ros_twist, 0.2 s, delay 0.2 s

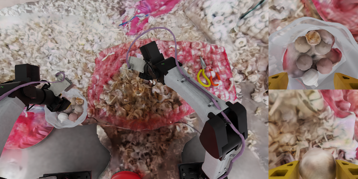R 480 -77 156, 49 19 -85, 85 -31 42, 40. L 347 298 168, 21 -19 -96, -69 -72 -1, 51. Camera 143 -4 789, 34 -2 -94, -7 -100 0

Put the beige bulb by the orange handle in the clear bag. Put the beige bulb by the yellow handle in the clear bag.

right_twist: {linear: {x: 0.002, y: 0.128, z: 0.001}, angular: {x: 0.21, y: -0.04, z: 0.01}}
right_gripper: {position: 0.000}
left_twist: {linear: {x: -0.072, y: 0.062, z: 0.059}, angular: {x: -0.08, y: -0.11, z: 0.35}}
left_gripper: {position: 0.064}
